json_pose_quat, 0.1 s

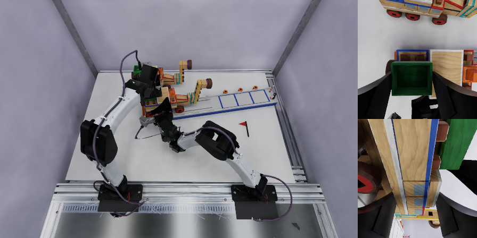R 408 100 139, 97 26 2, -2 -1 100, 64. L 433 179 191, 69 11 -71, 17 -99 2, 68. Camera -173 15 960, 51 2 -86, 1 -100 -2
{"right": {"position": [0.408, 0.100, 0.139], "rotation": [0.433, 0.427, 0.553, 0.569], "gripper": 0.064}, "left": {"position": [0.433, 0.179, 0.191], "rotation": [0.024, -0.922, -0.082, -0.379], "gripper": 0.068}}

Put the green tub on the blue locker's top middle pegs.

{"right": {"position": [0.407, 0.098, 0.141], "rotation": [0.425, 0.435, 0.557, 0.566], "gripper": 0.079}, "left": {"position": [0.432, 0.179, 0.194], "rotation": [0.023, -0.921, -0.085, -0.379], "gripper": 0.067}}
